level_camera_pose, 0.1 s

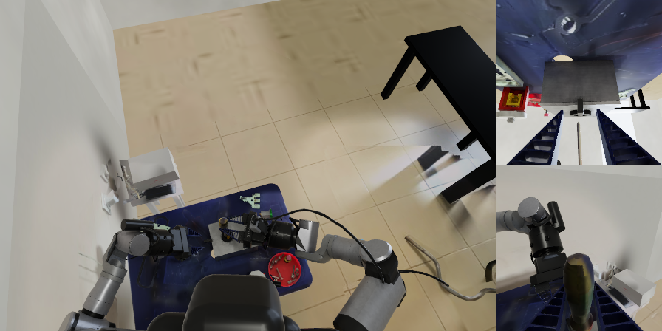R -74 1011 301, -98 0 19, 19 0 98, 32. L -166 1165 277, 65 74 17, -26 0 97, 44. Camera 1272, 1 89 46, 100 -1 0
R482753325402500519519500598032 L458791319565574517474500597044

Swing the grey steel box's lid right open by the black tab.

R482753326402499519519499598000 L459792319565574517474500597024
